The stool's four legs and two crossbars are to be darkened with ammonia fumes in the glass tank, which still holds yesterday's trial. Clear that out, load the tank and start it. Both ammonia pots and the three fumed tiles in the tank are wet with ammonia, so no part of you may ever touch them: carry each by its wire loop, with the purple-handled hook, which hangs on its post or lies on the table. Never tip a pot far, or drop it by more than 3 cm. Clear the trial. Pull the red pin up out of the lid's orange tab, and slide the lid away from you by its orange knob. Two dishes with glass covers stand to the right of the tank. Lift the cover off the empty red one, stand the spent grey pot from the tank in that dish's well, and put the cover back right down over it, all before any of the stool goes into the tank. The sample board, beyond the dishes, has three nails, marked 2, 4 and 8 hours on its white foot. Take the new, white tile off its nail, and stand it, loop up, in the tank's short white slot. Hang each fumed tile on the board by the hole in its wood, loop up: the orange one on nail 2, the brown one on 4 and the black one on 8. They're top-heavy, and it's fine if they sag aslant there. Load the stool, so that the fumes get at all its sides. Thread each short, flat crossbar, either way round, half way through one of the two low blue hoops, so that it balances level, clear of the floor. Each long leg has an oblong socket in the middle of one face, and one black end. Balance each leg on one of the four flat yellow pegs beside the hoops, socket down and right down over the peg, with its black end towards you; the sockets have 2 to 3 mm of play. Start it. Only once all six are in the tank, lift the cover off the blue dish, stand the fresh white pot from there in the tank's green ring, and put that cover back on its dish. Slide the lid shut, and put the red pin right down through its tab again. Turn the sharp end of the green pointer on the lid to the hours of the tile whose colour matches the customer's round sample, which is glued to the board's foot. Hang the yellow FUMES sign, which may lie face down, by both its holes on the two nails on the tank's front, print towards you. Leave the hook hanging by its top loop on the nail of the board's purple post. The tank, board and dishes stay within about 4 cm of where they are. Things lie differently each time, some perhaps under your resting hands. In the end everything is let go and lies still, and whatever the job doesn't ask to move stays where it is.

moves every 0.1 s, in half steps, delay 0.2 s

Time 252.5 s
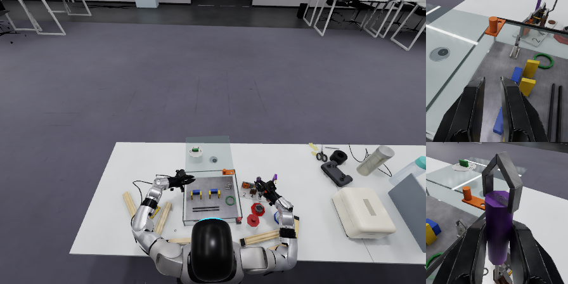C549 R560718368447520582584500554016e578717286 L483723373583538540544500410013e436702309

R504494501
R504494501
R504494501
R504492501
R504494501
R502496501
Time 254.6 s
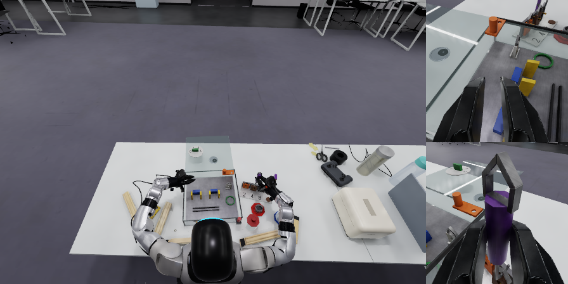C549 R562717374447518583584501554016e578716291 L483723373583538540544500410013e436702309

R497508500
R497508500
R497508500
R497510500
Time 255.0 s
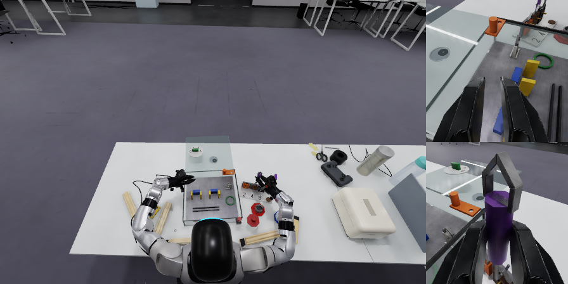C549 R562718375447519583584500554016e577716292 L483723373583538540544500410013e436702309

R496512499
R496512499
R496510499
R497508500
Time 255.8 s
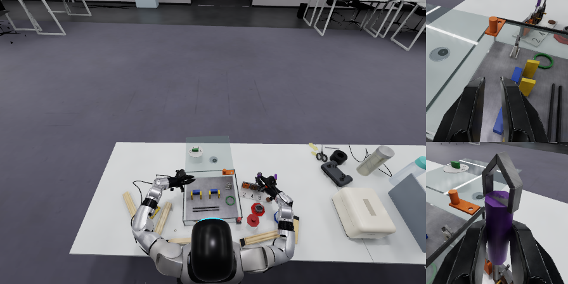C549 R562719375447519583584500554016e577716292 L483723373583538540544500410013e436702309

hold
hold
hold
hold
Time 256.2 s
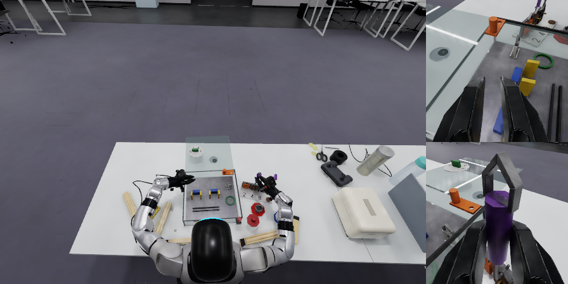C549 R562720375447519583584500554016e577716292 L483723373583538540544500410013e436702309

R500502500
R500504500
R501504498
R503506500
R503508500
R503512500
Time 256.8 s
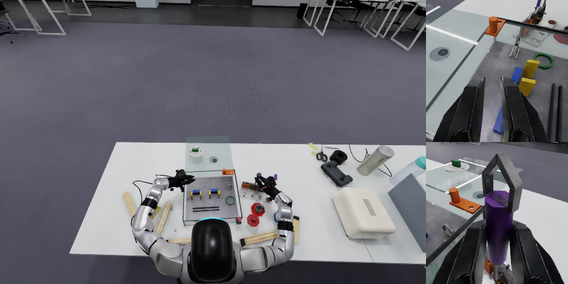C549 R562720375447519583584500554016e577717292 L483723373583538540544500410013e436702309

R500508500
R500506500
hold
hold
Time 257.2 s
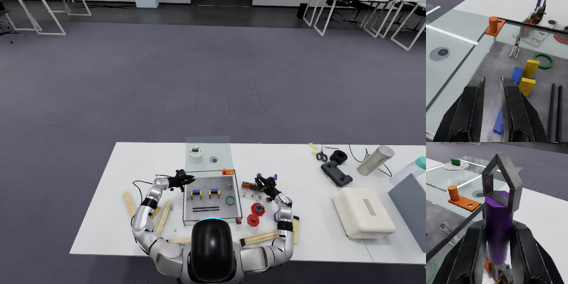C549 R562722375447519583584500554016e577717292 L483723373583538540544500410013e436702309

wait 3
R500502500
R498502496
R499502492
R496498489
R498494490
R495492490
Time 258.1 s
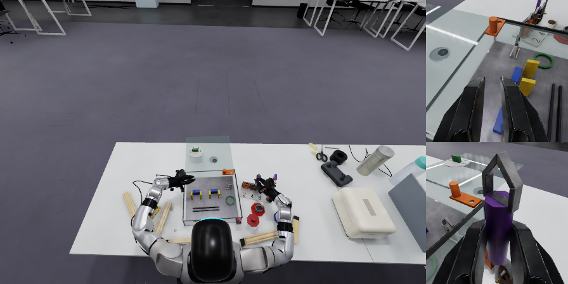C549 R562723374447520582584500554016e577717291 L483723373583538540544500410013e436702309

R498492490
R496492489
R496494486
R498494487
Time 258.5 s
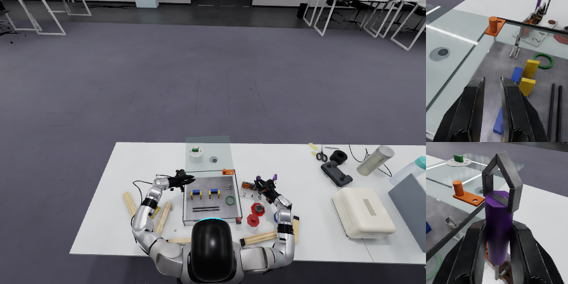C549 R561723372447520582584500554016e577718289 L483723373583538540544500410013e436702309

R496492486
R496492486
R496494486
R498492493
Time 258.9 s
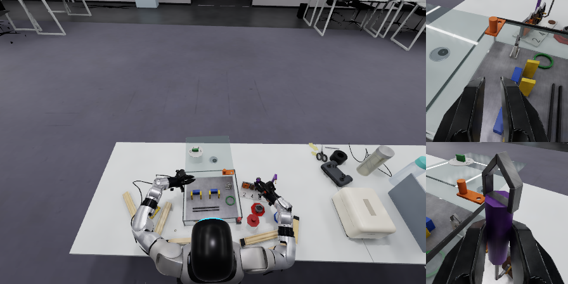C549 R561723370447520582584500554016e577718287 L483723373583538540544500410013e436702309

R500494497
R500496500
R502496501
R502496501
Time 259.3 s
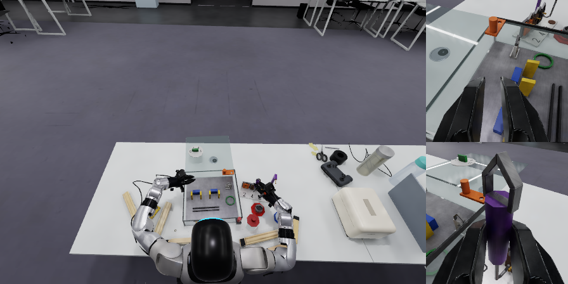C549 R560723368447519582584500554016e577718285 L483723373583538540544500410013e436702309

R500496500
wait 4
R498500487
R494500476
R522510471500504500490
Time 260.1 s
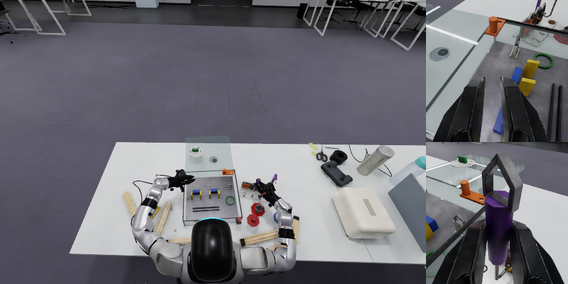C549 R561722368447519582584500554016e578718284 L483723373583538540544500410013e436702309

R549518473500508500490
R552518482502508501490
R560520488501508498490
R566524491501506498490
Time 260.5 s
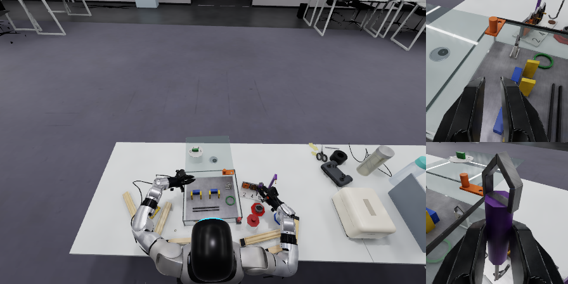C549 R565725363449520584586501552016e578718280 L483723373583538540544500410013e436702309

R570528489500506497490
R546518492
R538514498500504497490
R534514503500504497490
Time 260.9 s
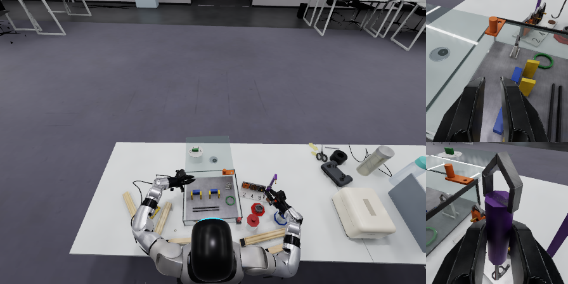C549 R575728362452519586587502548016e578718280 L483723373583538540544500410013e436702309

R539516504500506497490
R530518502
R523516501497504497490
R515514505
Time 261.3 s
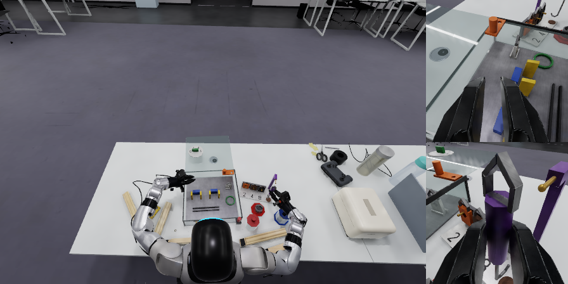C549 R581730362455518587589501546016e578718282 L483723373583538540544500410013e436702309

R508510509
R505508512
R505510512
R505510512
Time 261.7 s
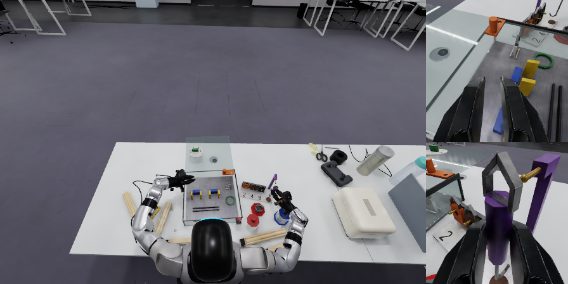C549 R583731364456518588590501544016e578718284 L483723373583538540544500410013e436702309

R502510507
R502508501
R501506498
R498504499
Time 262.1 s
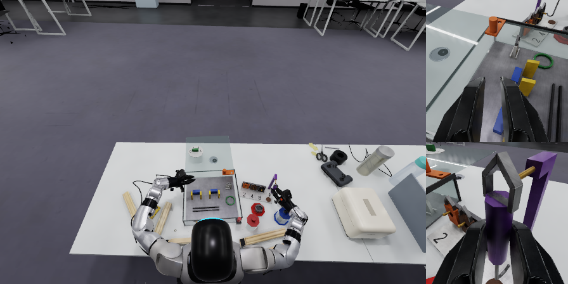C549 R584732366456518588590502544016e577718287 L483723373583538540544500410013e436702309

hold
hold
hold
hold
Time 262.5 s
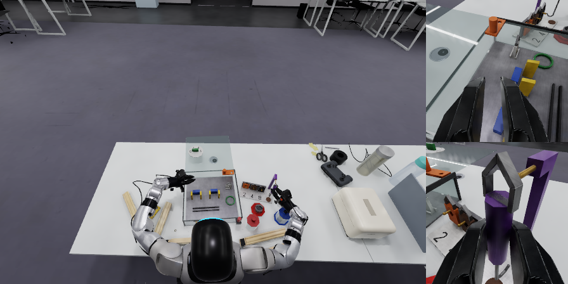C549 R584732366456518588590501544016e577718287 L483723373583538540544500410013e436702309

hold
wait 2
R502500507
R505500512501498498490
R507500519
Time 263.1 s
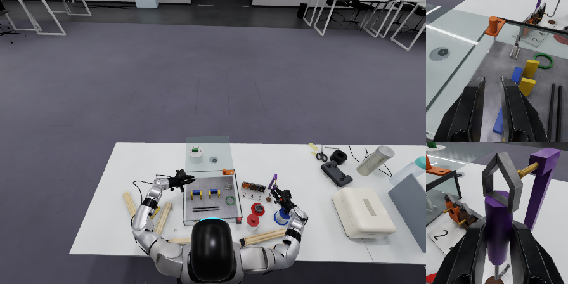C549 R584733366456519588589501545016e577718288 L483723373583538540544500410013e436702309

R509504521
R504506514
R504506511
R502502513
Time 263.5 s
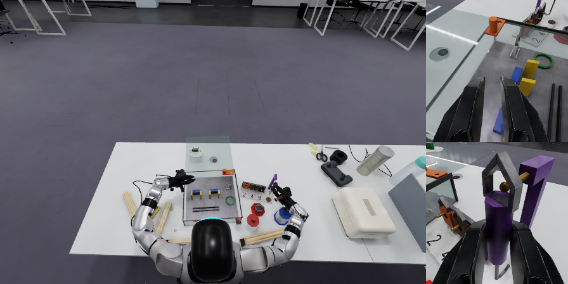C549 R585732369455519587589500546016e577716292 L483723373583538540544500410013e436702309

R504500517
R504502511
R503506505
R500506503
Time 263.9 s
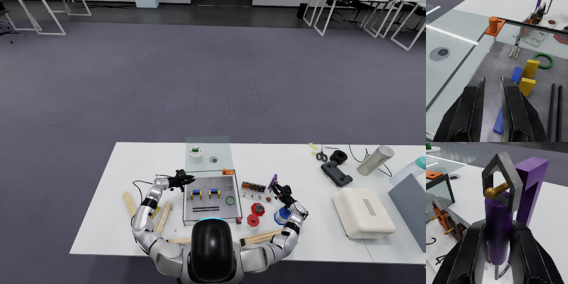C549 R585732372455519588589500545016e576715295 L483723373583538540544500410013e436702309

R497508503
R497512503
R495508503
R493506502
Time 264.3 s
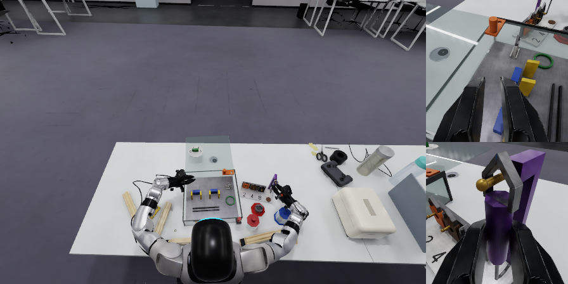C549 R586733372456520588589499545016e576715297 L483723373583538540544500410013e436702309

R493504502
R493504502
R495504503
R495502503
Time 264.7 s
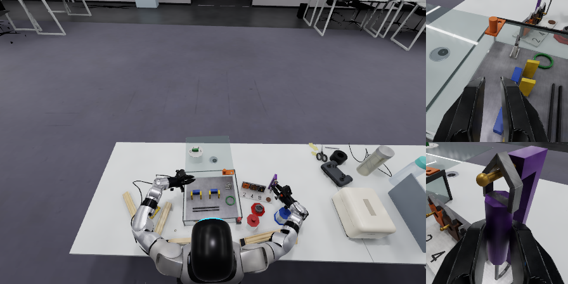C549 R586734372456519588589499545016e576715297 L483723373583538540544500410013e436702309

R496502502
hold
hold
hold
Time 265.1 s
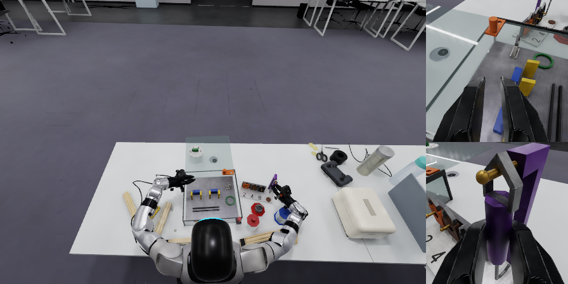C549 R586734372455519587589500545016e576715298 L483723373583538540544500410013e436702309

hold
R500500500500500500535
R500500500500500500535
R500500500500500500526
R500500500500500500507
hold
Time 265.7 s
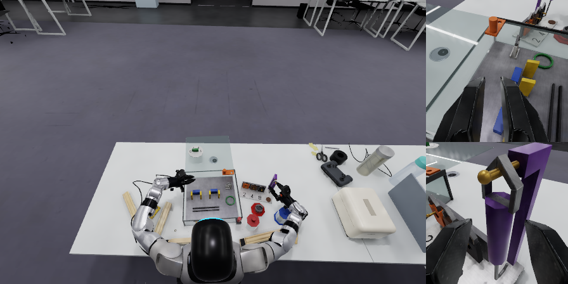C549 R585734372455519587589500546046e576715298 L483723373583538540544500410013e436702309

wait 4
R507496485
R514494475
R518490470
R514486483
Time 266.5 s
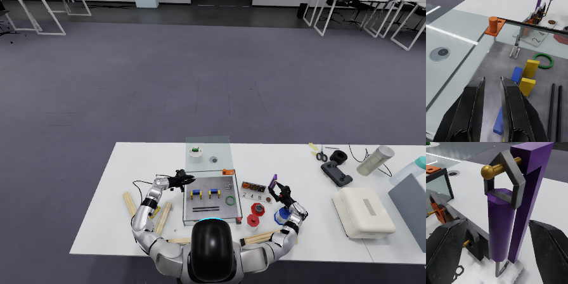C549 R586735371455520587589500546049e576715297 L483723373583538540544500410013e436702309

R512488486
R513490485
R514492483
R513490485
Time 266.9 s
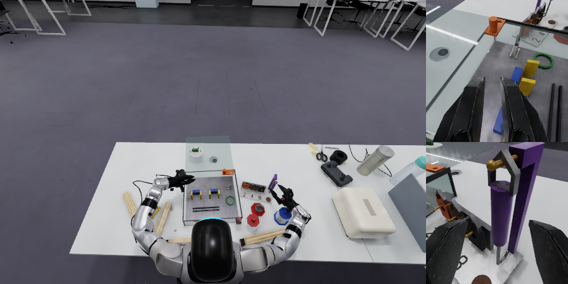C549 R588734367455520587589500546049e577715293 L483723373583538540544500410013e436702309

R513492485
R514492483
R512492486
R509494492
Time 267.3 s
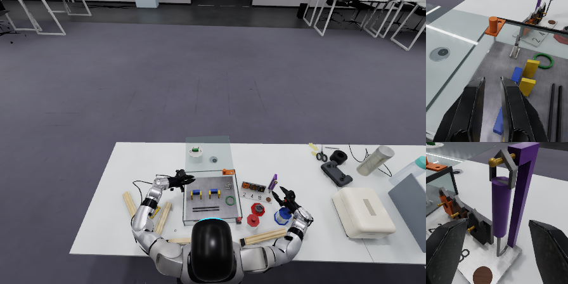C549 R589733365455520587589500546049e578715291 L483723373583538540544500410013e436702309

R507494498
R507496498
R507496498
R507496498
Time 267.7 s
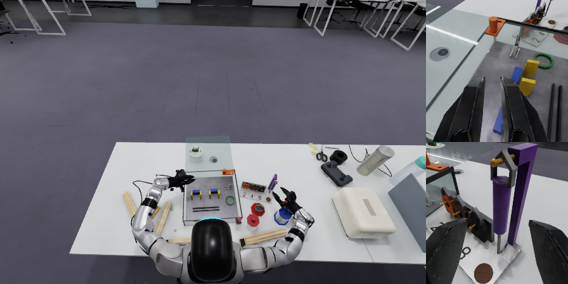C549 R589733364455519587589500546049e578715290 L483723373583538540544500410013e436702309

R507498498
R504500498
hold
hold
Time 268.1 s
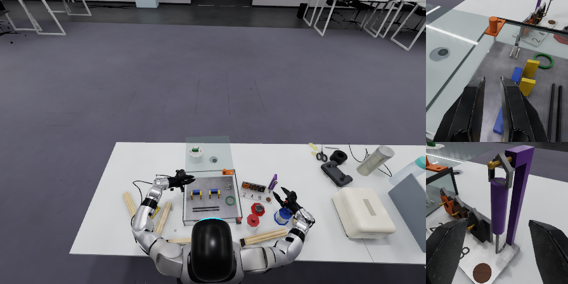C549 R590733363455519587589500546049e579715290 L483723373583538540544500410013e436702309

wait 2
R489492472495492496500
R481484445491484495500
R478480455495484496500
R470480458498486499500
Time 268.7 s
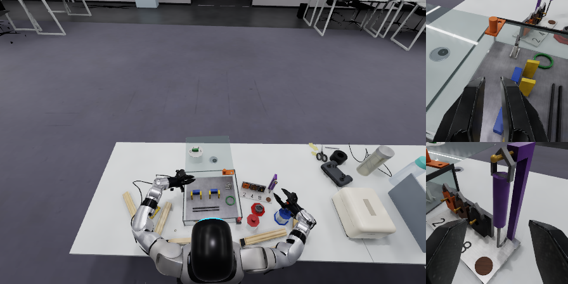C549 R590733360454523586588500547049e579715287 L483723373583538540544500410013e436702309

R465490446498490499500
R467494443497490497500
R459488449501490498500
R456496447500492500500
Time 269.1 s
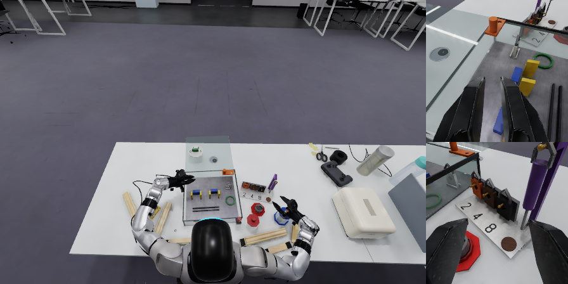C549 R585732349447528580584500555049e581713275 L483723373583538540544500410013e436702309

R451502440500490500500
R449500443501490498500
R449504443500492497500
R450504447500492497500
